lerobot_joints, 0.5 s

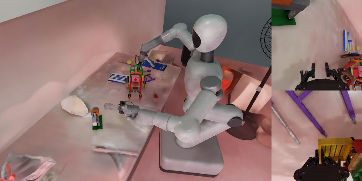R joints 105 60 -126 -87 -50 -49 29, 486 -358 70, 26 0 -97, -5 100 -2, 5. L joints -70 51 85 -80 -136 34 11, 560 142 100, 45 -64 -62, -1 -70 71, 27. Camera 349 975 1016, 8 -74 -66, -99 -11 0
{"right_j1.pos": 105.5, "right_j2.pos": 60.4, "right_j3.pos": -126.2, "right_j4.pos": -86.8, "right_j5.pos": -50.2, "right_j6.pos": -48.8, "right_j7.pos": 28.9, "right_grip.pos": 7, "left_j1.pos": -70.0, "left_j2.pos": 51.0, "left_j3.pos": 85.5, "left_j4.pos": -79.9, "left_j5.pos": -136.0, "left_j6.pos": 33.5, "left_j7.pos": 10.5, "left_grip.pos": 38}

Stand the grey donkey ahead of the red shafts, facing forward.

{"right_j1.pos": 105.5, "right_j2.pos": 60.4, "right_j3.pos": -126.2, "right_j4.pos": -86.8, "right_j5.pos": -50.2, "right_j6.pos": -48.8, "right_j7.pos": 28.9, "right_grip.pos": 0, "left_j1.pos": -72.2, "left_j2.pos": 47.3, "left_j3.pos": 84.4, "left_j4.pos": -81.3, "left_j5.pos": -130.3, "left_j6.pos": 25.8, "left_j7.pos": 30.5, "left_grip.pos": 38}
